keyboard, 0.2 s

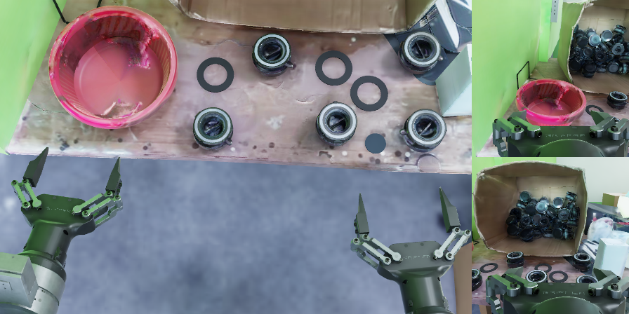R 214 964 216, -8 27 96, 100 2 8, 103. L -203 970 268, 18 38 91, 98 -8 -16, 98. Camera 1116, 0 97 26, 100 0 0

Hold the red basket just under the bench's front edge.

L> f3 w7 k7 q2 l3 x10
